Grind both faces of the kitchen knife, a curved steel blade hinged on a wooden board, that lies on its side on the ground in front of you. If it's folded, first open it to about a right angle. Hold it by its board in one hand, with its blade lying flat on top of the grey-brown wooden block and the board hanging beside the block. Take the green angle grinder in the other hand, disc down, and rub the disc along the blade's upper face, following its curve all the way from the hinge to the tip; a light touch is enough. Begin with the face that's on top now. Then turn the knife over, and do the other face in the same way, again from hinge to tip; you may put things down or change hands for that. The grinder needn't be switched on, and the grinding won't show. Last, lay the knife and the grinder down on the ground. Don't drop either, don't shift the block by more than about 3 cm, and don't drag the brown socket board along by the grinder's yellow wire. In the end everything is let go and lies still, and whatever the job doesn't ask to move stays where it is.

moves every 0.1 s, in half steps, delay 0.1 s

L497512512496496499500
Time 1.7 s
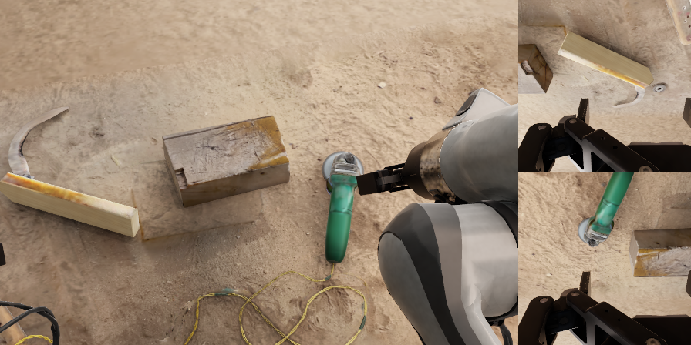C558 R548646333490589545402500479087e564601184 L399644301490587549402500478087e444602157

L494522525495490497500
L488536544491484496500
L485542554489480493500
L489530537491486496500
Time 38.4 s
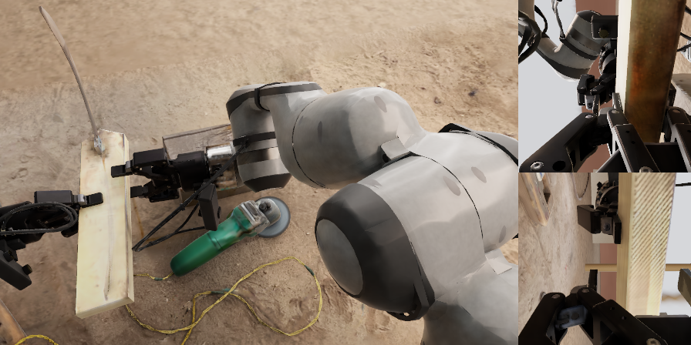C558 R429679351402501482499400500075e536592291 L427679342596498527502600501031e398591254

R485500501500500498460
R488500499500502500460
R494500501500502500460
R498500500500500500460
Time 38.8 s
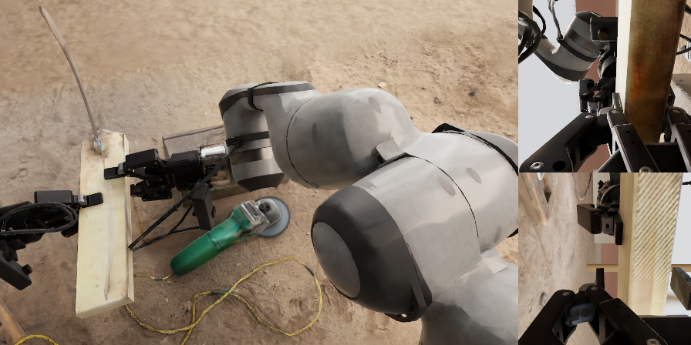C558 R427679351402502482498400500064e535592291 L427679342596498527502600501031e398591254

R500500500500500500460
R500500500500500500460
R500500500500500500463
R500502500500500500470
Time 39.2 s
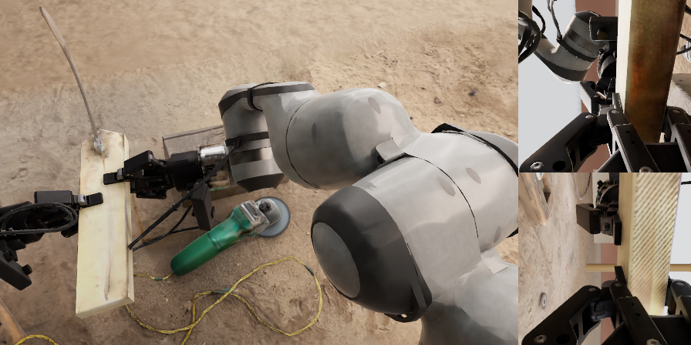C558 R426679351402502483498400500031e535592291 L427679342596498528502600500031e398591254

R500502500500500500470
R500502500500500500470 L498498500500500500539
L498498500500500500539
L498498500500500500539
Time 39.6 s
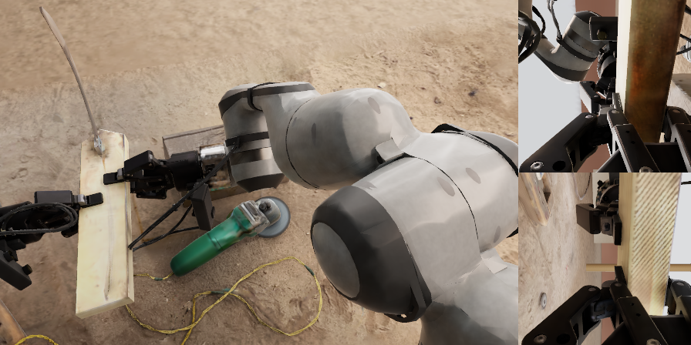C558 R426679351402502483498400500031e535592291 L428679342596498527502600501035e398591254

L496504501498498500531
R500494502 L496506501498498501523
R498488500 L500508498500500502514
R526490504 L502508499500500502506
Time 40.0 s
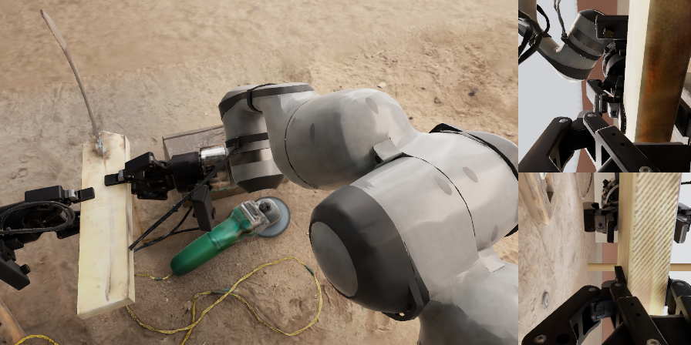C558 R426680351402502483498400500031e535592291 L427678342596497528503600500067e398591253

R555494509 L502506500
R579496514500500498490 L504506501501502504500
R575498513503498495490 L508506502504504507500
R565500511504498491490 L512506503504504507500
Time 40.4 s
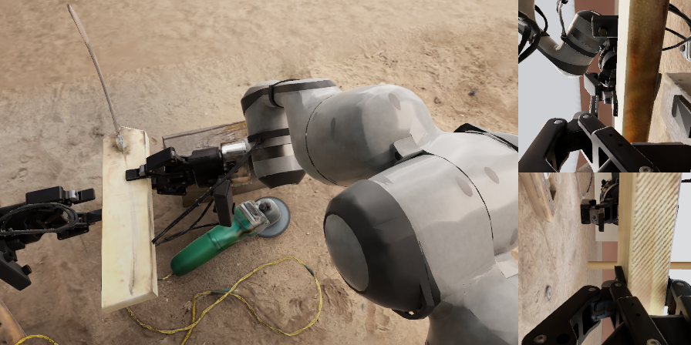C558 R438680354402503483497400499031e538591290 L428679342596499527501600501070e398591253

R538498505 L508504502
R543502510503498488490 L508506500503502507500
R552508514506496481490 L512508501506504510500
R564508523510498476490 L516506502506506512500
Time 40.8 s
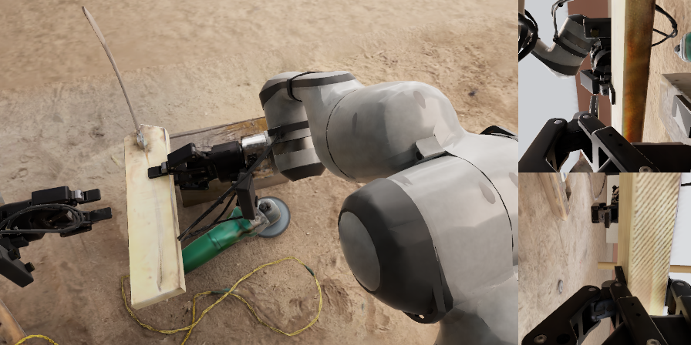C558 R448681356402512482489401496031e541588288 L429680342597502525496600504070e399590254

R566504524510498476490 L524512503509508516500
R561514518509496471490 L528516502511512523500
R545512517507496477490 L526514502510510519500
R549506520507496479490 L526512504510510519500
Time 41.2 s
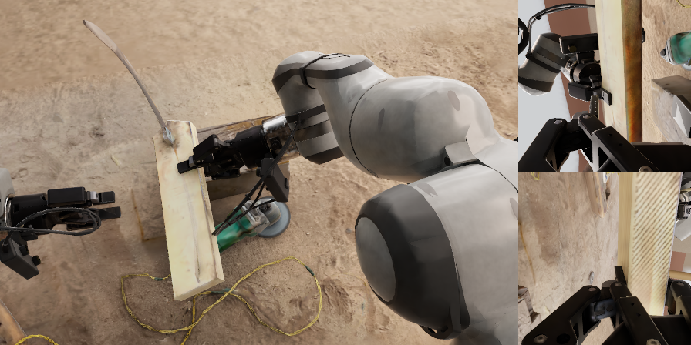C558 R460684360406530481472405489031e544586284 L434683343597512520486598511070e402589254

R557512521508496475490 L526520502513510522500
R553510520507498477490 L528514504510510521500
R549504520509498478490 L532512505510508521505
R553512518510496474490 L527518500513510522505
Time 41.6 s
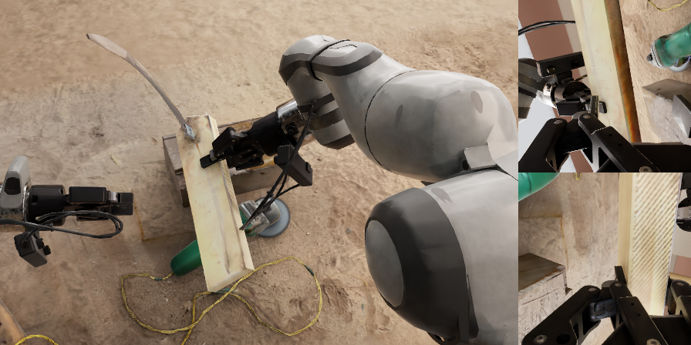C558 R472686365414547481456412482031e546584281 L440685344596526514472594521071e408586253

R551510520507498477490 L525516500512510519500
R549504520507498479490 L528514502510510521500
R557512521510496474490 L526518504513510524500
R551510520510498476490 L528516502510508519500
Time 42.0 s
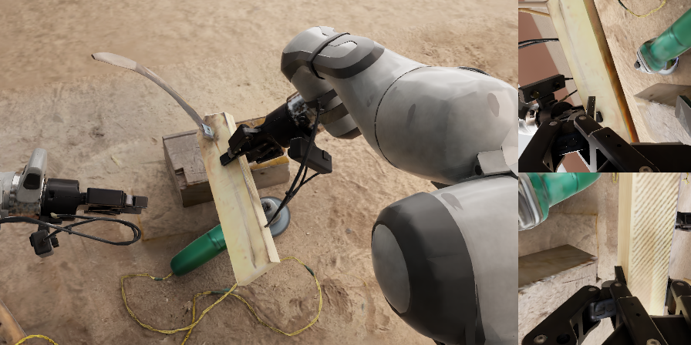C558 R483689369424563483441423476031e546583279 L446689345592539510460586532076e412584252

R547504519507498479490 L530514503510508519500
R556512523510496474490 L526518504513512522500
R552510522510496476490 L526514504510510521500
R549506520509498478490 L530514503510508521500
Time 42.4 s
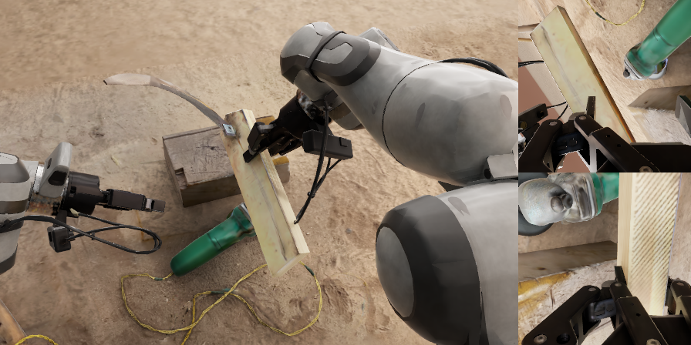C558 R495692373437577486429436469031e547582278 L452692346586551507451576543076e417582250

R555508521510498474490 L524518502513510524500
R551510520510498476490 L524514502510510519500
R549508520507496477490 L528514502510510519505
R558510524510496474490 L524520503513510524505
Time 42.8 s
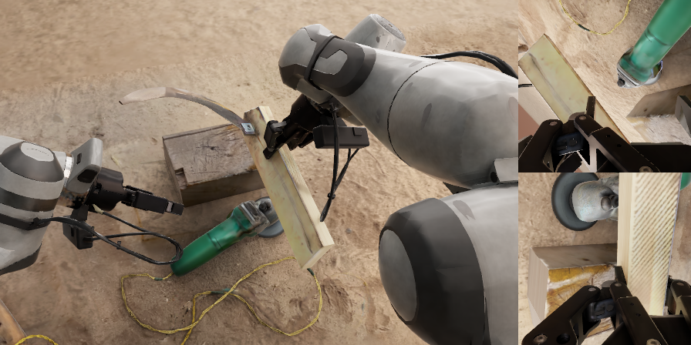C558 R505694377451587490420451464031e547582277 L458694346578563505444565552076e422581248

R552508524509498478490 L526516504512508521500
R548508521509498479490 L530512503510508519500
R556510523510496474490 L522516503512510521500
R552508524510498476490 L521516505510510519500
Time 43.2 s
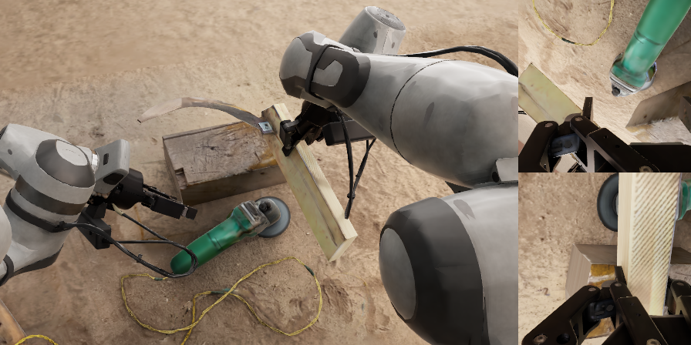C558 R517696381467594495414468460031e547582277 L463698347568573506440551562081e426580247

R548510521509498478490 L530514503512508521500
R556514525512496474490 L524516503513510524500
R552514522510496476490 L526514502512508521500
R541528518507498479490 L528514502512508521500
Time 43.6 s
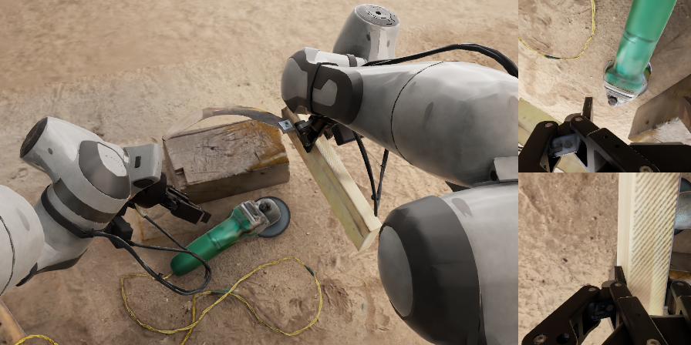C558 R527698385482598500411484457031e547582277 L468700348558581508439537570081e429579246

R538536521508498481490 L521518505513512524500
R532534520508498483490 L524514503510508519500
R514534509504498493490 L524512503509506516506
R499528506 L513514505509508516506
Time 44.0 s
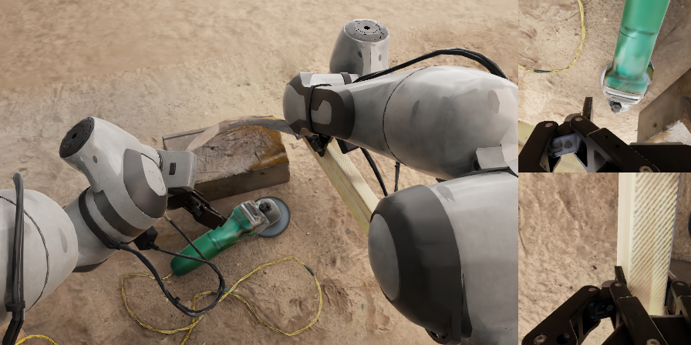C558 R536706388495600504410498455031e546584281 L475703349546588512439522576081e433579245

R495534505 L521512505509508516500
R499532506 L518512504507504514500
R497512505 L503506503503502507500
R497498505 L508506502503502507500
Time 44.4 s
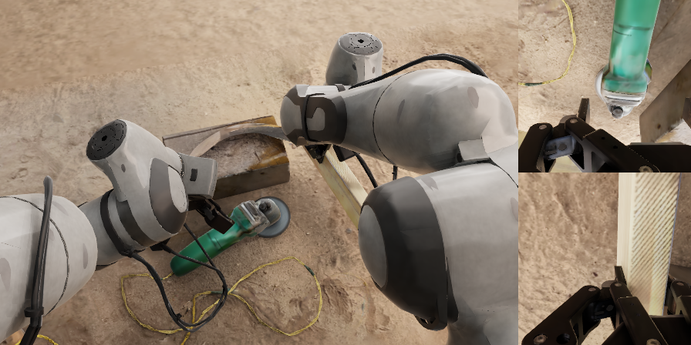C558 R536713388497600504411499455031e545585284 L478705350537592515442510581087e434580246

R497494505 L511508505504504509500
R499496504 L516510504506504512500
R499496504 L512510503506504510500
L507508504506504510500
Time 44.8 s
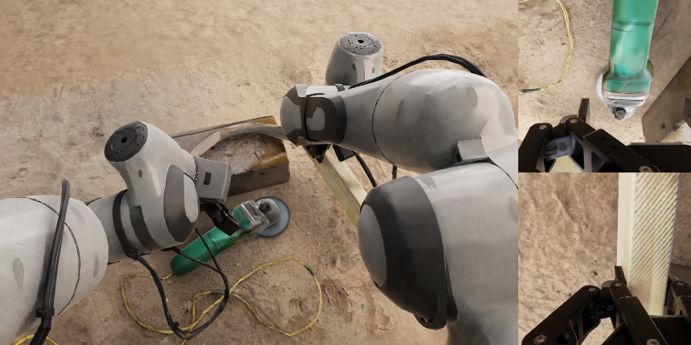C558 R536713389496600505411499455031e545586284 L481706350532593517444504583087e435580247

L509508504506504510500
L507506504504502507500
hold
hold
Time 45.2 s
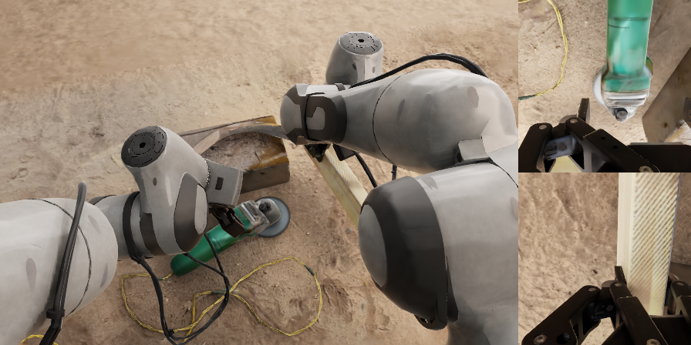C558 R535712389496600505411499455031e545586284 L482707351527594519446498584087e436580248

hold
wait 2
R500508498 L498522500
R500516498 L498544500
R500522498 L500568502
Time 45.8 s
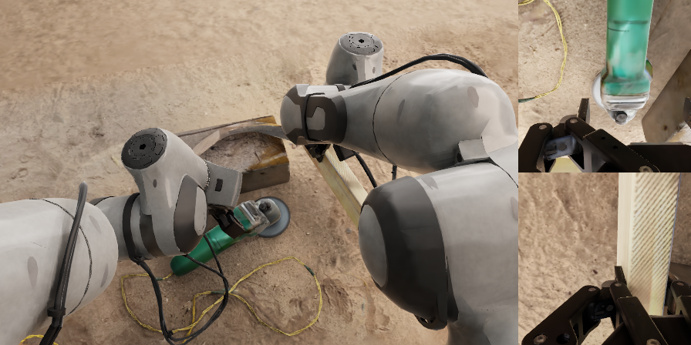C558 R536713389496600505411499455031e545586284 L482710350527594519446498584087e436581250

R500520502 L501572504
R500514502 L499570504
R500510502498500500490 L499568504
R500510500 L501560504
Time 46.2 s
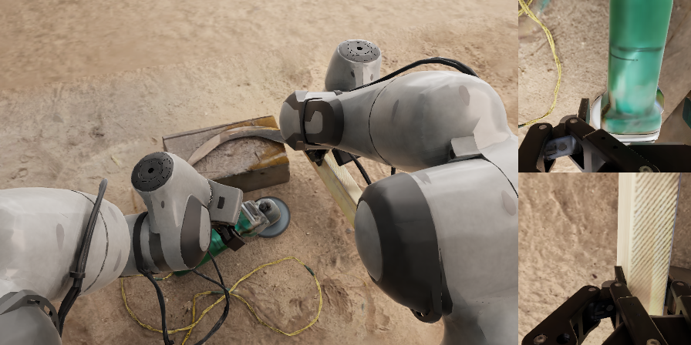C558 R535716388496600505411499455031e545587286 L482725350527594519446498584087e435587260

R500510502 L501552504
R500508500 L501532504
R500510502 L499520504
R500510502 L499510504
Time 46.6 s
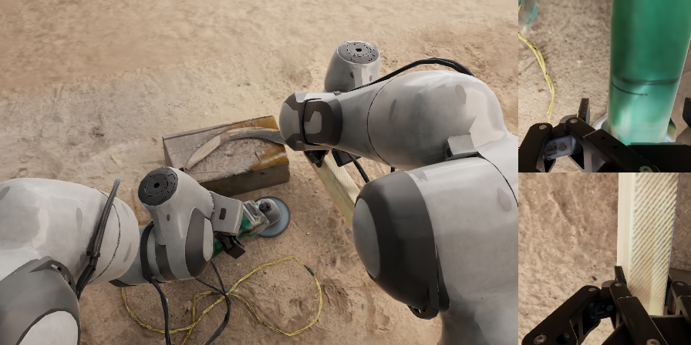C558 R536717388496600504411499455031e545587287 L482734351527594519446498584087e435592267

R500512502 L500510502
R500510500 L500506502500500500460
R500510500 L501500502500500500460
R500506500 L500498502500500500460
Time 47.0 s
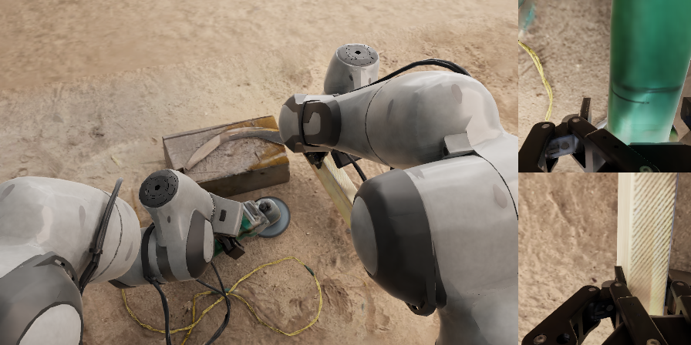C558 R535719388496600504411499455031e544588287 L482736351527594519446498584079e435593269

R500504502 L500498500500500500460
L498498500500500500460
L498498500500500500460
L498474500500500500460
